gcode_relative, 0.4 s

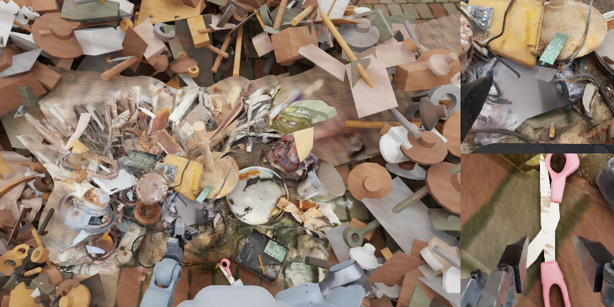R 159 -15 75, 38 29 -88, 60 -80 -1, 44. L 432 211 233, 82 -11 -56, -12 -99 2, 101. Camera 74 5 1551, 47 1 -88, 0 -100 0

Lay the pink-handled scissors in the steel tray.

T1 G91 G1 X16.1 Y11.3 Z-30.1 A-2.1 B2.4 C0.1 S45.5
